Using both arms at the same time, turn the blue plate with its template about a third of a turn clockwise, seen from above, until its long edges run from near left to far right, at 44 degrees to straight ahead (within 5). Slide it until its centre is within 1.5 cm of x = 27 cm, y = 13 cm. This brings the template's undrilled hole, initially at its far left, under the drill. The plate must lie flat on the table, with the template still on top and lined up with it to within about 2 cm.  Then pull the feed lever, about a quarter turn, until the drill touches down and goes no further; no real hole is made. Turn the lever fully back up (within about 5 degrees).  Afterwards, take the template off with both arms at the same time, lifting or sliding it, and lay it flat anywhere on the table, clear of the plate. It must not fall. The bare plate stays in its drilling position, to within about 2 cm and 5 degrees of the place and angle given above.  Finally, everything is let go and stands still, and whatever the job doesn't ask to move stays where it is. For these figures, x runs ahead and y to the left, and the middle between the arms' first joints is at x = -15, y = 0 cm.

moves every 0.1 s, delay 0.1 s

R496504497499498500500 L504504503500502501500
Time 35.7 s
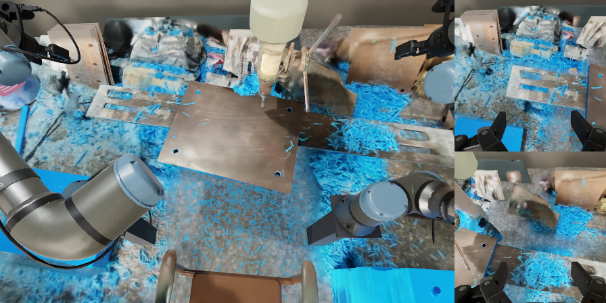C563 R632644405501587550600498501088 L363647406501588548600498502087

R492509493498496500500 L508508507499505501500
R485517486496492499487 L516517513498510502489
R480522482494490499487 L520523517497513503489
R472531475492485499474 L529532523497518505478
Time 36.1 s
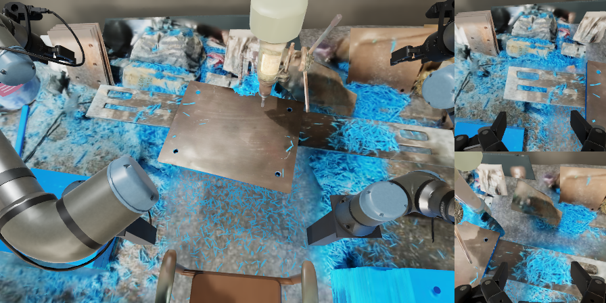C563 R627649401498589546600497509075 L368652410504589546600500492076

R467537471491483499486 L533536528496521506488
R462543466490480499471 L539542532495524506475
R460545465489479499484 L541544534495525507486
R460547463488479499470 L543547535495526507474
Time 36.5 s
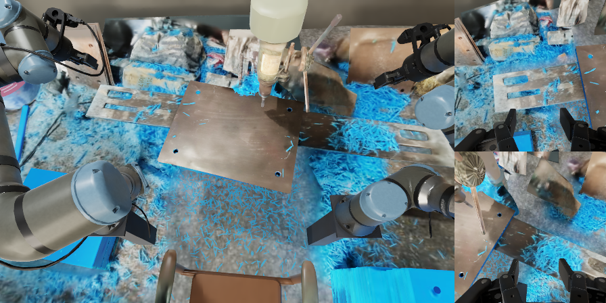C563 R614664389490594533595499533045 L381666421509591539593506464050

R460547463488479498484 L543547535495527507487
R461548463489479498475 L542547534494526507475
R461549463489479499488 L542545534495526507487
R463550463489479499481 L542545535495527507479
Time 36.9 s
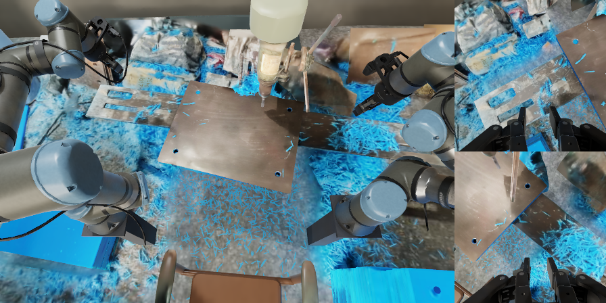C563 R600682375485598516582503557017 L396683434513595529575510434024

R464549464489479499491 L541546535495527507490
R466550464490479499486 L540548534495527507483
R466551464489480499494 L540548533495527507492
R468553464489481499493 L539549533495527507488
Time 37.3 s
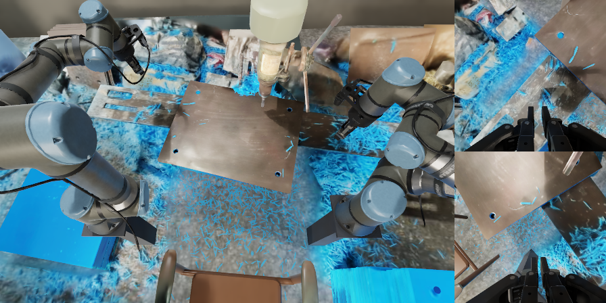C563 R587700362485599498565511575003 L411701446513598518547510412006

R469554464489481498500 L539550533495527508495
R471554464490481499500 L537552532495527507494
R471554464490481499500 L537553531495528507500
R473552466491482499500 L534551529495527507500
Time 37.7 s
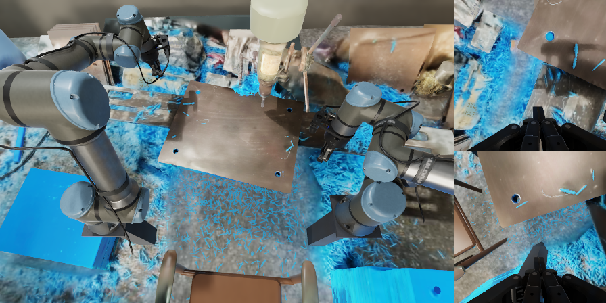C563 R576720348489598482546521586001 L425719458508599508513507401001

R474550468491483499500 L532549527496525507500
R479542473493486499500 L526541523496521506500
R482535477493488499500 L523535519497518504500
R488524484496492499500 L516524514498512503500
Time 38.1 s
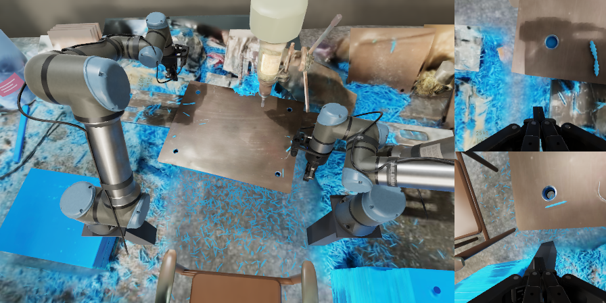C563 R568736338495596471529529591001 L435735467502600501484502401001

R491518488496494499500 L512518510498509502500
R496509494499497500500 L506508506499504502500
R498504497 L503504502
hold
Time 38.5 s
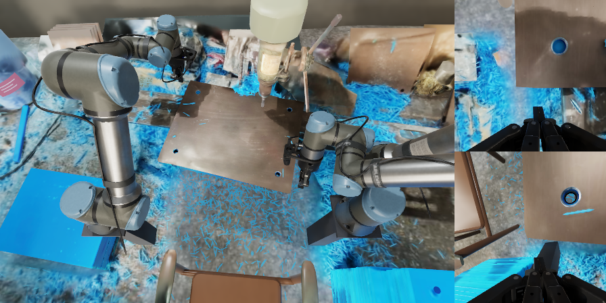C563 R566741335497595468524532592001 L438740469500600500477500403001

hold
hold
R500504500 L501505500
R499508500 L501509500
R499511500 L502512499
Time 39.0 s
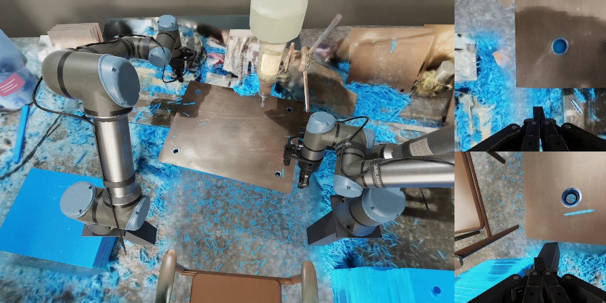C563 R566742335497595468524532592001 L438741469500600500477500403001

R499511500 L501512499
R499512499 L502512498
R499512499499500499500 L502512499
R498511500 L503512498
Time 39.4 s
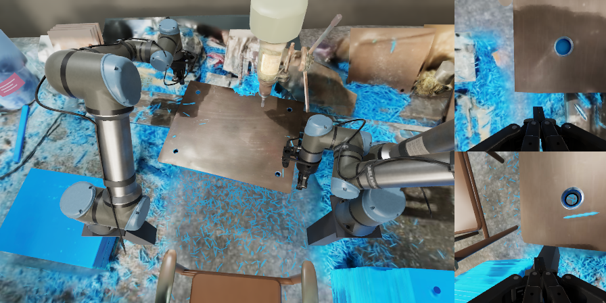C563 R565746335497595468524532592001 L439745469500600500477500403001

R496510501 L504511498
R493506501 L506507497
R493503501 L507504497
R494500501 L506501498
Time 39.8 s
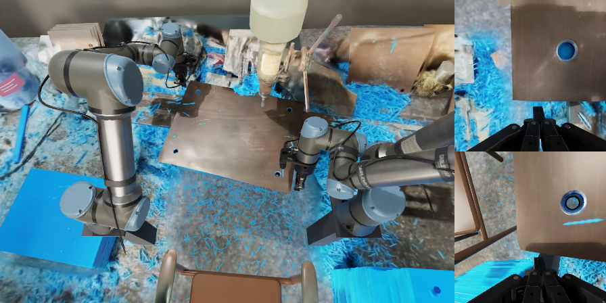C563 R563749335498594467525532591001 L441747468500600500477500403001

R495500501 L504501499
R496500501 L504500499
R495499501 L504500499
R495499500 L503500501
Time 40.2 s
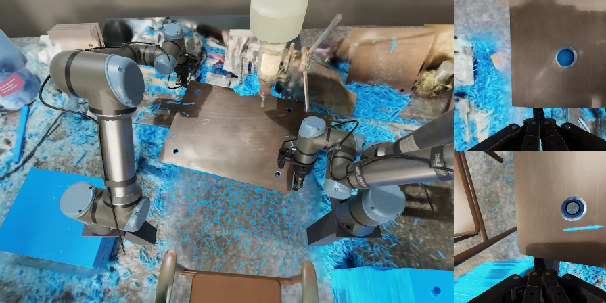C563 R562749335498594467524532591001 L442748468500600500477500403001

R494499499500501501500 L501500502500501500500
R494500499 L500500503
R494500499 L499500502
R493500498501501501500 L499500503500501500500
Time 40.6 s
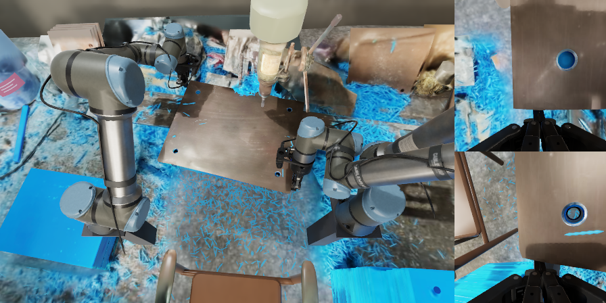C563 R561749335497594467525532591001 L443747469500600500476500403001

R491499498 L499500504
R489499498501502503500 L499500505500502500500
R490499499500502502500 L499500505
R488499498500502503500 L499501504500502500500
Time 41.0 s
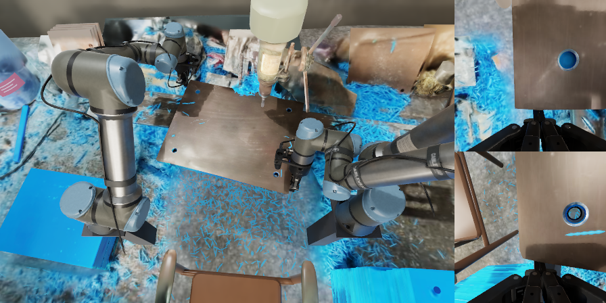C563 R558749334494595468527532591001 L443747470500600500474500403001

R489499498501502502500 L499500505500502500500
R488499498501502503500 L499500505
R490500499 L498500505500502500500
R489499499500501502500 L498501504
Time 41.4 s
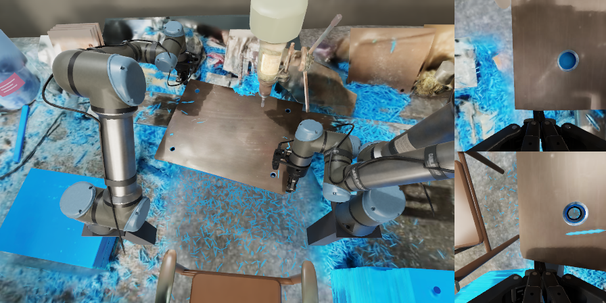C563 R555749333492595469528532590001 L442747471500600500472500404001

R488499498500501502500 L498500505500502500500
R487498499500502502500 L499500506
R488499499 L499500505500502500500
R488498499500502501500 L499500505
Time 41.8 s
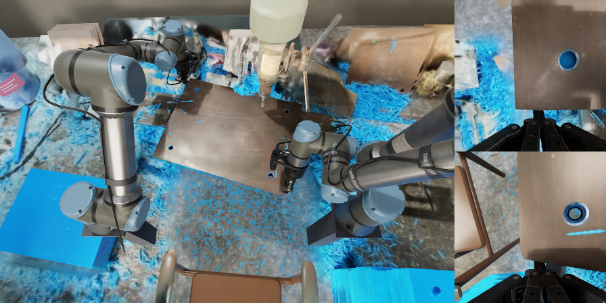C563 R552749333491595469530532590001 L442748473500600500470500405001

R488498499 L499500505499502500500
R487498499501502501500 L499500505
R487499499 L499500505500502500500
R487499499501502501500 L499500505
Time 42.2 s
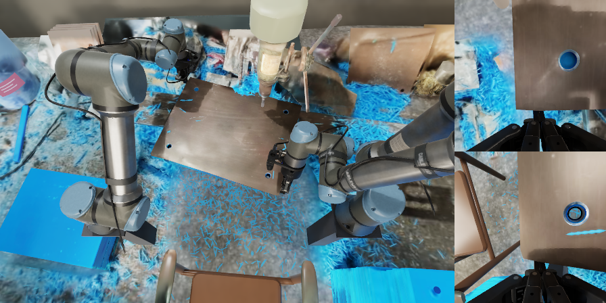C563 R549749332490595469531532589001 L442747474500600499468499405001

R488499500 L499500506500502500500
R488498500500502501500 L499500506
R488498500 L499500505500502500500
R487498499500502501500 L499501505
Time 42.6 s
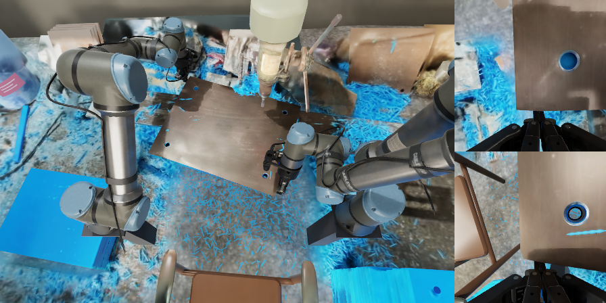C563 R545749332489595470533532589001 L442747476500600500466500406001

R487499499 L499500505500502500500
R487499500500502501500 L499500505
R488499500 L498500505500502500500
R487498500500502500500 L498501505500502500500
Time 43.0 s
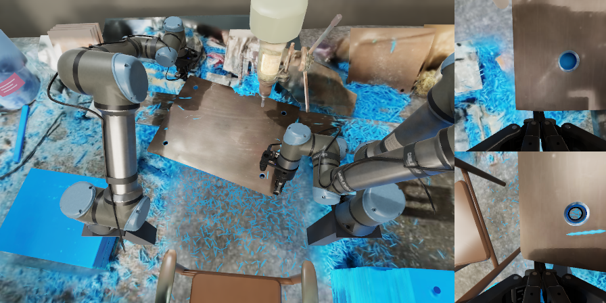C563 R542749331489595470535532588001 L442747478500600500464500407001

R487498500500502500500 L499500506
R488499501 L499500506500502500500
R489499500500502501500 L499500505
R488499500 L499500505500502499500
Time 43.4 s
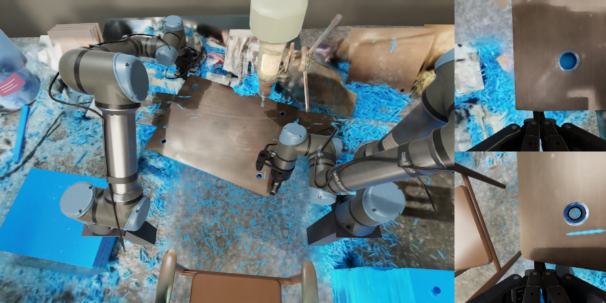C563 R539749331489595470537532587001 L441747480499600500461500408001

R487498500501502501500 L499500505
R487499501 L499500505500502500500
R487499501501502501500 L499501505
R488499501 L499500506500502500500
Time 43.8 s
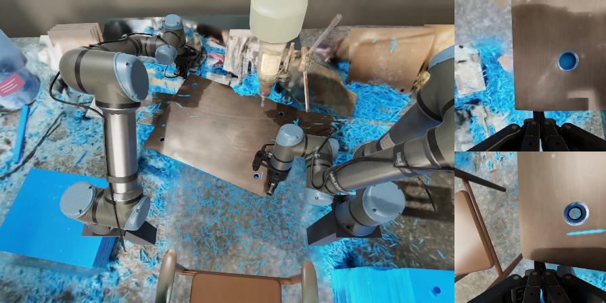C563 R535749331488595471539532587001 L441747482500600500460500408001

R488498500500502501500 L500500505
R488498500 L500500505499502500500
R488499500500502501500 L499500505
R488499501 L499501505500502500500
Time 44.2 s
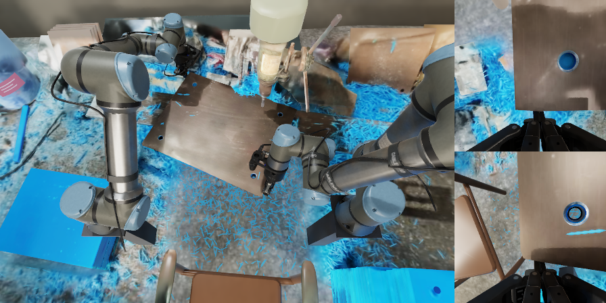C563 R532749330487595471540532586001 L441747483500600499458499409001

R487499501500502501500 L499500505
R487498501 L499500506500502500500
R488499501500502500500 L499501505
R488499501500502501500 L499500506500502500500
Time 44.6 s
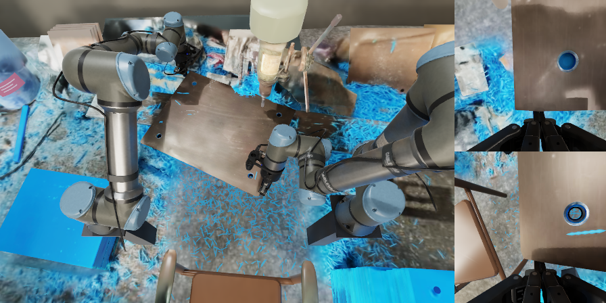C563 R529749330486595471542532585001 L441747485500600500456500410001

R488499501 L499501505
R488499501501502501500 L500500506500502500500
R487498501 L500500506
R488499501500502500500 L500500506500502500500
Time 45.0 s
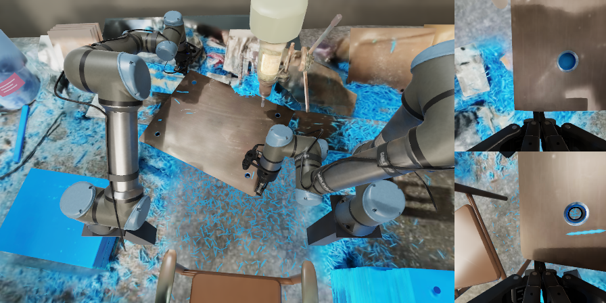C563 R526749330486595472544532584001 L441747487500600500454500411001

R488499502 L499500505
R489499502500502501500 L499500505500502500500
R489499502 L499500505
R488499502501502501500 L500501506500502500500
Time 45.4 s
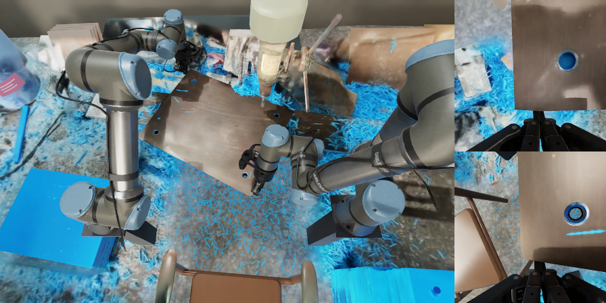C563 R522749331485595472546532583001 L441747489500600500452500412001

R487499502500502500500 L500501506
R488499502 L500500506500502500500
R488499502500502501500 L499500505
R489499501 L499500505499502500500
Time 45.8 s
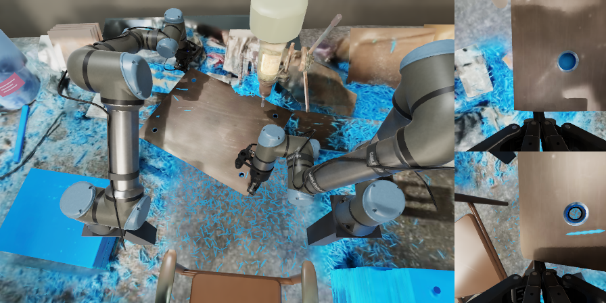C563 R519749331485595472547532582001 L441747491500600500451500413001

R488499502501502501500 L499501505500502500500
R491499502 L500500504
R492499502 L500500503
R493499501500501500500 L500501503499501500500
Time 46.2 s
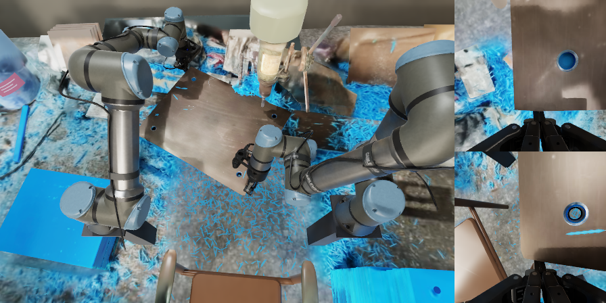C563 R516749331484595472548532581001 L441747492500600500449500414001

R492499501 L500501504
R493500501500502500500 L500500504
R492500502 L500500503500501499500
R492499502 L500500503
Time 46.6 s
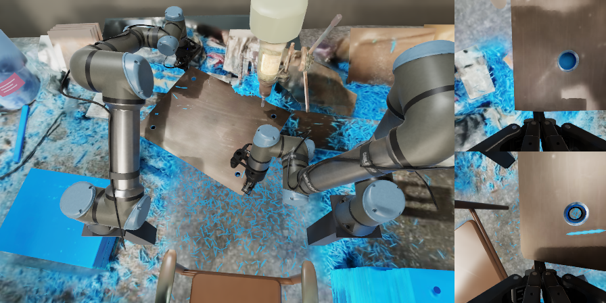C563 R514749331484595472550532580001 L441747493500600500448500414001

R493499502 L499501502
R494499502 L500501502
R494499502500501501500 L500500502501501500500
R494499502 L500500503
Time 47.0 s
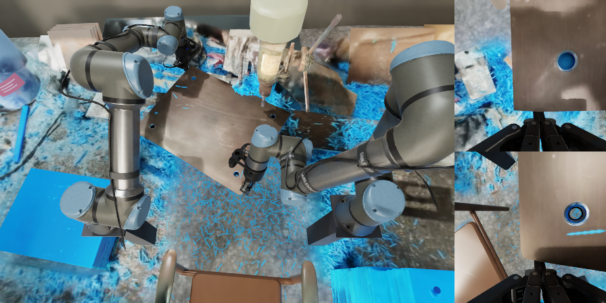C563 R513749331484595473550532580001 L441747494500600500447500415001

R495499501 L500500502
R495499501 L500500502
R494499502
R495499502
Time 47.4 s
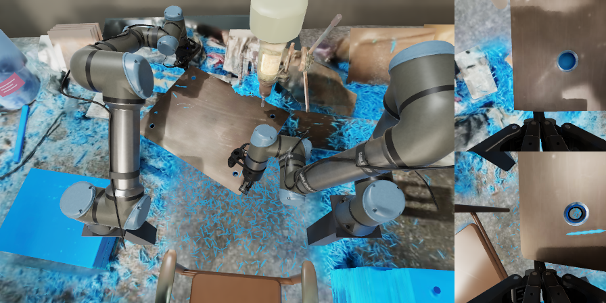C563 R512749332483595473551532580001 L441747495501600501447501415001

R496500501500501500500 L500500501
R496500501 L500500502500501500500
R495500502 L500500502
R495499502 L500500502
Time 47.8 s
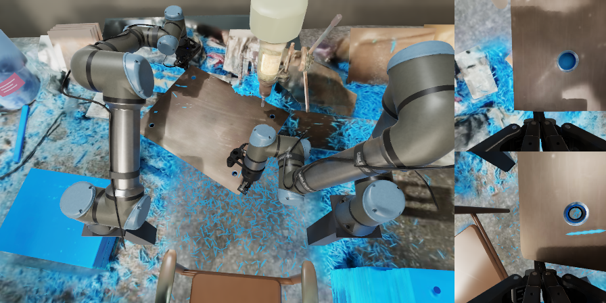C563 R511749332483595472551532580001 L441747495500600501446501416001

R495499502501501501500
R495499501 L500500502
R495499502
R497500501
